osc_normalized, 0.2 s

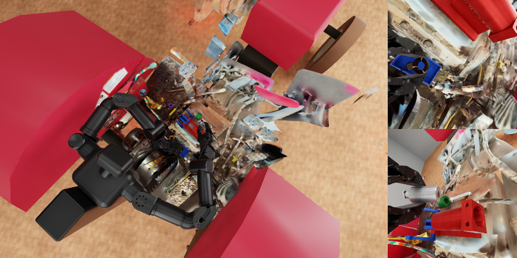R 534 -187 274, 50 56 -66, -86 33 -38, 39. L 323 -160 93, 24 -44 -87, -87 -50 1, 38. Camera 324 -289 1586, 12 10 -99, 66 -76 0

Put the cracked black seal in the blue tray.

[0.000, 0.000, 0.000, 0.000, 0.000, 0.000, 0.47, 0.000, 0.000, 0.000, 0.000, 0.000, 0.000, 0.48]
